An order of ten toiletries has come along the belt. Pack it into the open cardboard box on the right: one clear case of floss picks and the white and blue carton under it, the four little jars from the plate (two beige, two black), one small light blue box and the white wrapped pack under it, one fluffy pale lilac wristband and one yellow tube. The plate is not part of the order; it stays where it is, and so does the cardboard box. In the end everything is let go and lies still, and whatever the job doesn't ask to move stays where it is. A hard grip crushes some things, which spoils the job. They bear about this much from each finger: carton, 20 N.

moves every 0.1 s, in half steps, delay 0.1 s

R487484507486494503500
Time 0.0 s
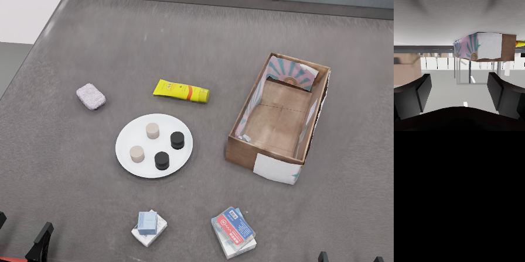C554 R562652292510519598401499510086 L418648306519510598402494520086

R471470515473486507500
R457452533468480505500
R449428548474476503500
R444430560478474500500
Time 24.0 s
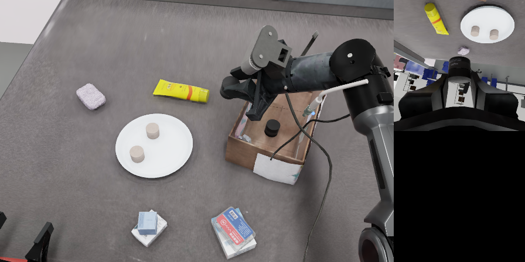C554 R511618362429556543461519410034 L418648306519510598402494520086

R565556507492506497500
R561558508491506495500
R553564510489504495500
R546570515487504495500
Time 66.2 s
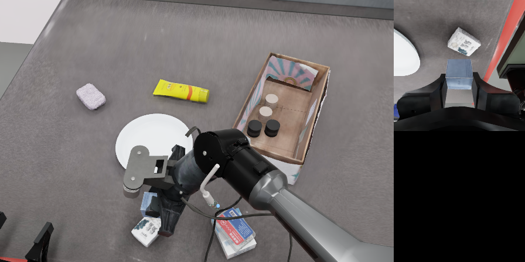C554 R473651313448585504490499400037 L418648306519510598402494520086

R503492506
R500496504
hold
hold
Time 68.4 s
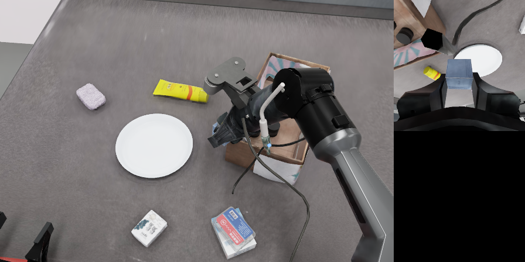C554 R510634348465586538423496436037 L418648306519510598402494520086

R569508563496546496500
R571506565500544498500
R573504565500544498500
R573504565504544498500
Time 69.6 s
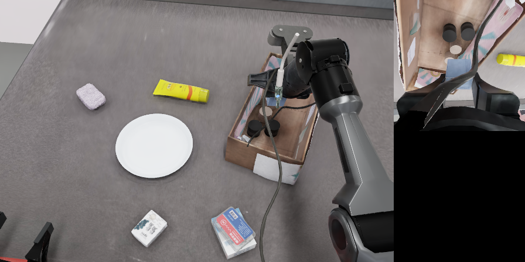C554 R540640377497586551400493506037 L418648306519510598402494520086

R564540550506546495500
R552552539501540494500
R546556531499534494500
R534530520501520492500
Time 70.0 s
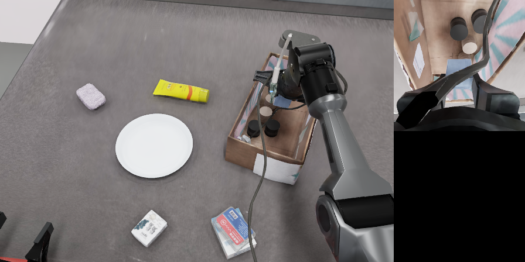C554 R547651383508587549405492530037 L418648306519510598402494520086

R528524513501514490500
R523518512503510490500
R523518512503510490500
R519510510503506490500
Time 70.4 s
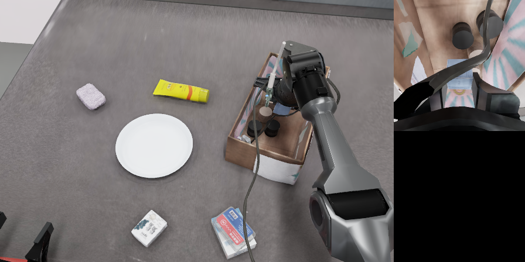C554 R549659384512589544408493539037 L418648306519510598402494520086

R517510510503502488500
R515506510503500488500
R515502510505500487500
R515498510505500489500
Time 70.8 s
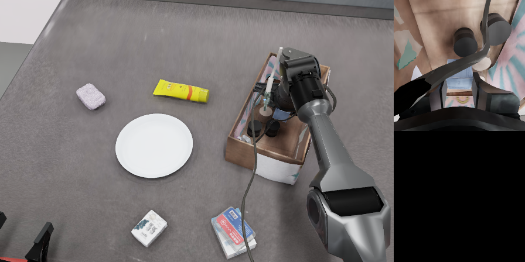C554 R550664384513590541409495541037 L418648306519510598402494520086

R513494511505500489500
R513500509505500487500
R513500509505500487500
R513492509505498489500
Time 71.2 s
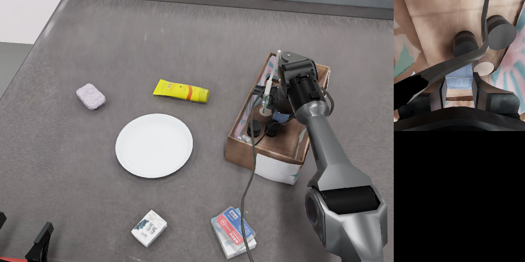C554 R550668385514591539410495542037 L418648306519510598402494520086

R513486509507498489514
R513484509507498489510
R513482509507498489500
R515480506507498489500
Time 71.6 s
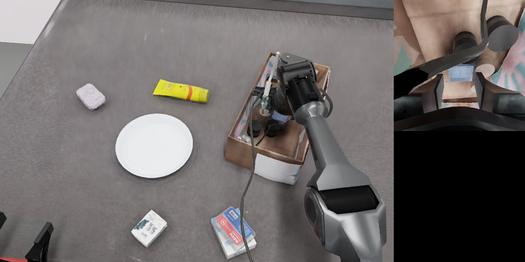C554 R550668385514591539410495543047 L418648306519510598402494520086

R515482506507498489500
R513482507507498489500
R511480507505498489500
R506480503505498493500
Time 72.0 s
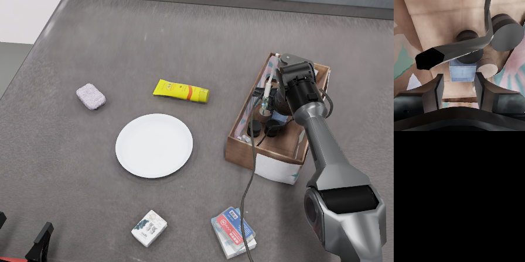C554 R551669385516590540409497542047 L418648306519510598402494520086

R504482502
R502490502
R500494502
R500500500
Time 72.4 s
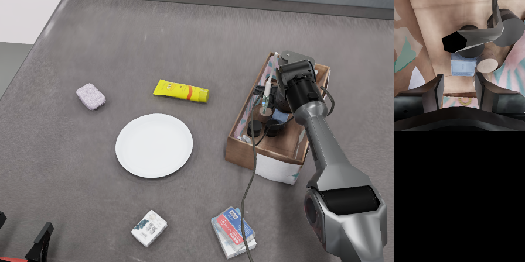C554 R552667386517589542409498542047 L418648306519510598402494520086

hold
R490484483498494500500
R482466468498490498500
R468442445498482498500
R456426428498476500500
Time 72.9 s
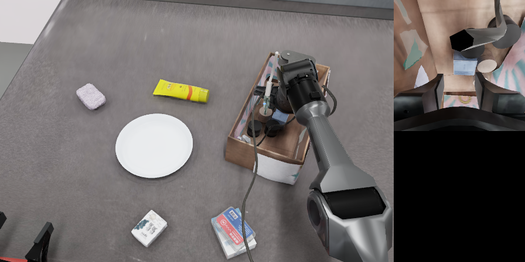C554 R551663382517589541408500539047 L418648306519510598402494520086

R451424421496466500500
R449428421494460501500
R452450425492458499500
R456472426490458497500
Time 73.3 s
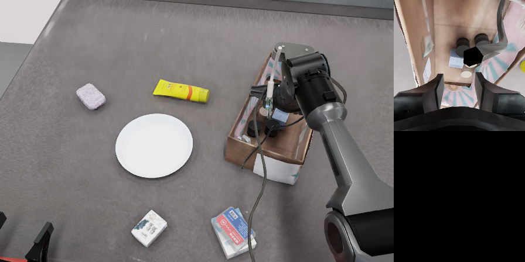C554 R544647371510589545402500521047 L418648306519510598402494520086

R456494426488460497505
R454508426486460499505
R452520427486460499508
R448526427488462501506
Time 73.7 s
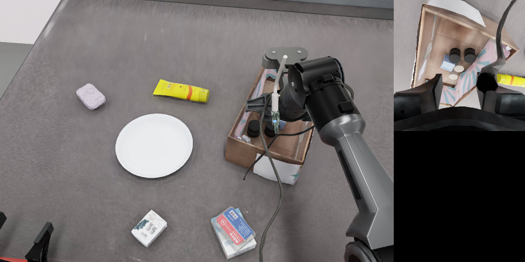C554 R538641358502590544400503498053 L418648306519510598402494520086

R446532431490462501508
R445538433490464503505
R445544435490466503507
R447550437488466503505
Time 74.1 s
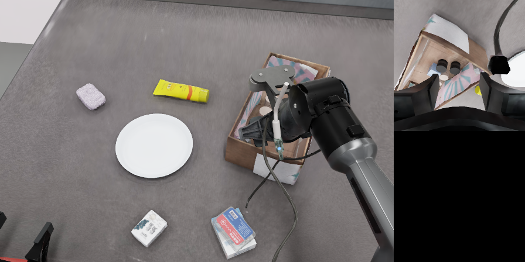C554 R532641346494591541403504478063 L418648306519510598402494520086

R447554437488468503508
R447558437488470503506
R445560437488472503508
R445562437488474503505
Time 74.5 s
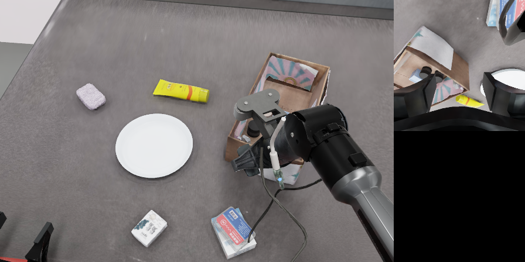C554 R526645334488592538408504460073 L418648306519510598402494520086

R447564437486476503500
R449568437486478503500
R461556458486486503500
R464554462488490503500
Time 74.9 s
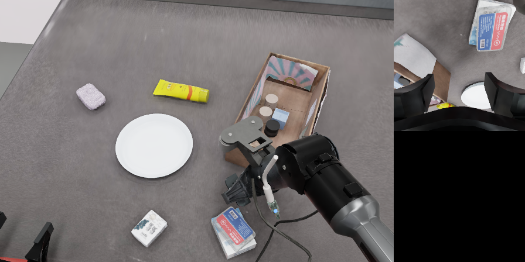C554 R520650324483592535415504448076 L418648306519510598402494520086

R464552464488492503500
R464554462486492503500
R473550473486496501500
R475548476486500501500
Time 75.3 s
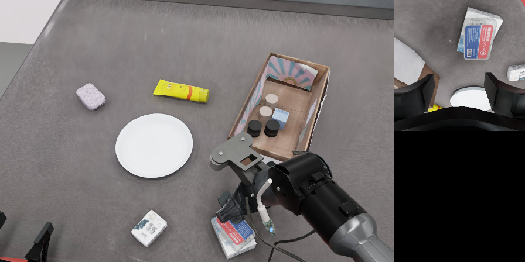C554 R516653318481592534419504442076 L418648306519510598402494520086

R477546476486500503500
R477546476486500503500
R480544478486500501500
R480544480486502501500
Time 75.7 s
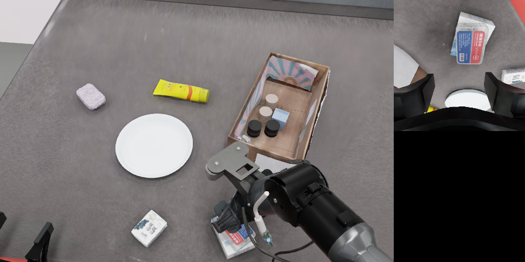C554 R514654315479592534420504440076 L418648306519510598402494520086

R480544482486502501500
R482544482486502499500
R484544484486502499500
R487542487486502499500
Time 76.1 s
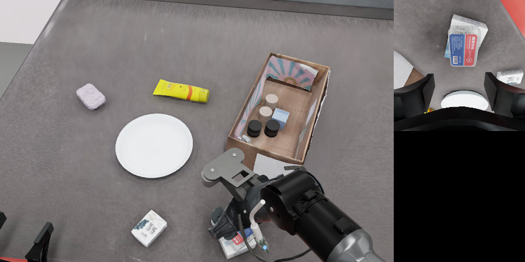C554 R512655313478592533420503440076 L418648306519510598402494520086

R491540491488502499500
R491538493488504499500
R491536495488504499500
R491536495486504499500
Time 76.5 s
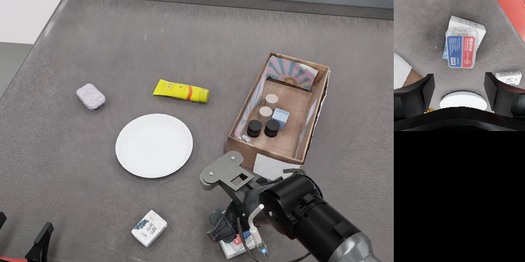C554 R512656312478592533420503440076 L418648306519510598402494520086

R491536495486502499500
R494534497488502499500
R496526496490502499500
R496516496
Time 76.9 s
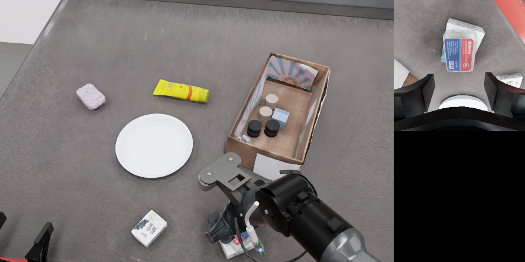C554 R512659312479593530420501440076 L418648306519510598402494520086

R498506498
hold
hold
hold
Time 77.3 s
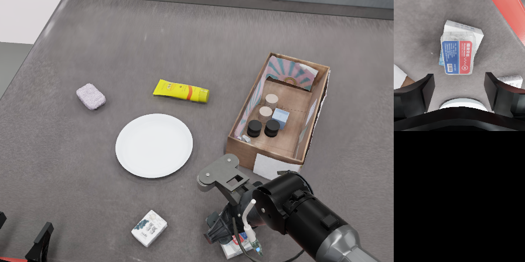C554 R511660311479594528420500440076 L418648306519510598402494520086

R500516498
R498532498
R498540498
R496540500
R496530502
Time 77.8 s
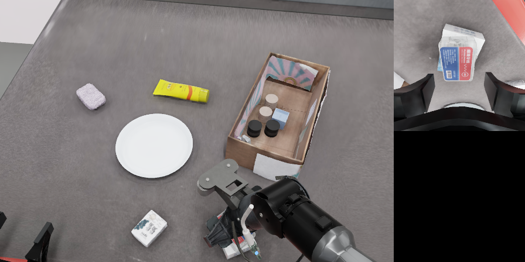C554 R511665311479594528420500441076 L418648306519510598402494520086

R498522502
R498512500502500502495
R500506500502500502495
R500502500500498500491
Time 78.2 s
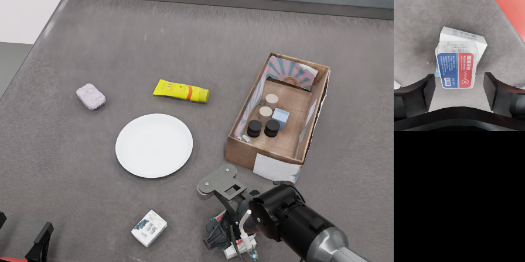C554 R511669311479594528419500441073 L418648306519510598402494520086

R500500500500498500491
R500498500500498500491
R500498500502498500491
R500498500502498500491
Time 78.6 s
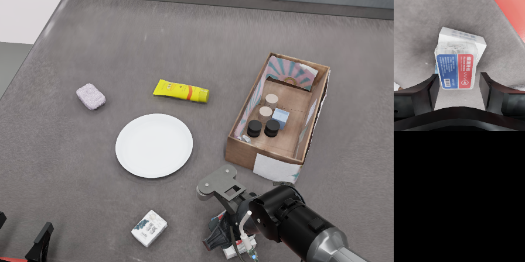C554 R511669311479594528419499441059 L418648306519510598402494520086

R500498500500500500491
R500500500500500500493
R500498500500500500494
R500498500500500500495
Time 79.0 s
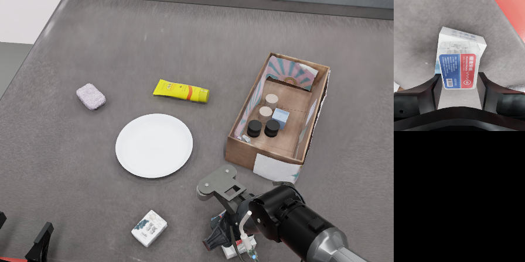C554 R511669311479594528420499441053 L418648306519510598402494520086

R500500500500500500506
R502478500
R502458500500504500500
R504426504500514500500
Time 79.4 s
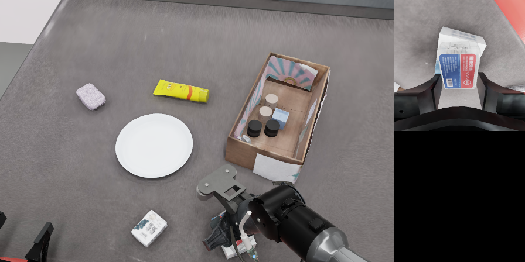C554 R511668311479594528420499441053 L418648306519510598402494520086

R509398507502526502500
R520386518502534500500
R529384527500536500500
R538392540502532500500
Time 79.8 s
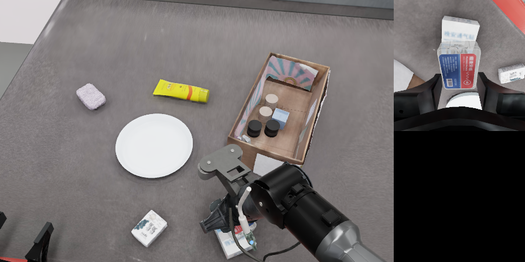C554 R511653313482594530413499451053 L418648306519510598402494520086

R546398551504528502500
R548420553508522501500
R546438551510516503500
R530464533508510501500
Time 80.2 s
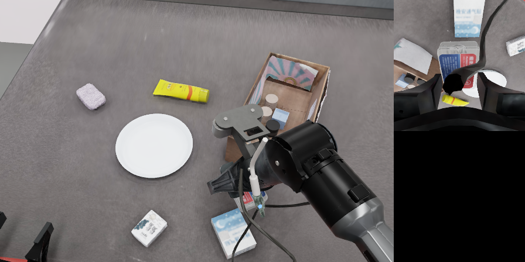C554 R516637322484592536407498463053 L418648306519510598402494520086

R518482518504506500500
R509492507
R507494505
R507494505
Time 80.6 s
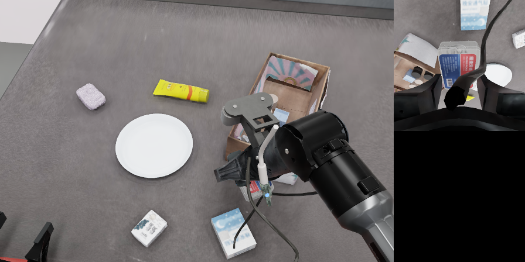C554 R518635324485591538406498466053 L418648306519510598402494520086

R507494505
R506494503
R504496504
R504498502
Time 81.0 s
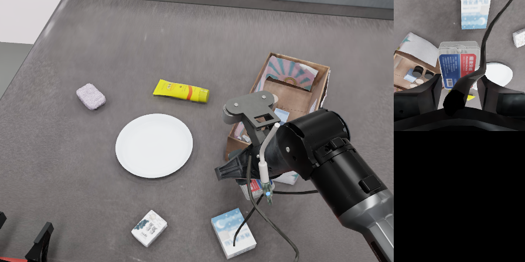C554 R519634325485591539406498466053 L418648306519510598402494520086

hold
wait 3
R512484517504506502500
R522468536511512505500
R534450557517518506500
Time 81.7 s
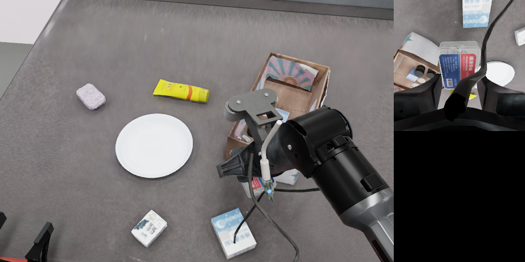C554 R520633326485590540405499468053 L418648306519510598402494520086

R539440568519522508500
R540444572519522508500
R540452570517520506500
R542468570513520505500
